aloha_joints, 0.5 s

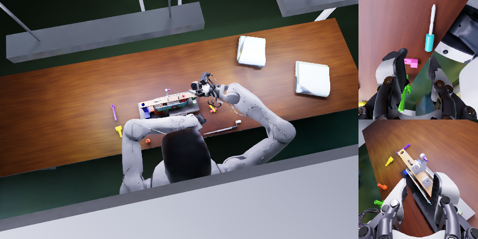R joints 26 -24 -27 -101 21 -28 16, 494 -135 304, 41 87 -28, 80 -49 -35, 36. L joints -8 -94 15 -90 -4 25 -74, 284 -83 80, 2 4 -100, -92 -38 -3, 29. Camera 63 16 1425, 23 -4 -97, -20 -98 -1
[-0.133, -1.637, 0.267, -1.565, -0.075, 0.432, -1.288, 0.24, 0.456, -0.416, -0.465, -1.759, 0.369, -0.485, 0.276, 0.30]

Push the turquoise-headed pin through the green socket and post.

[-0.116, -1.797, 0.309, -1.372, -0.139, 0.335, -1.302, 0.25, 0.366, -0.306, -0.478, -1.872, 0.380, -0.409, 0.048, 0.30]
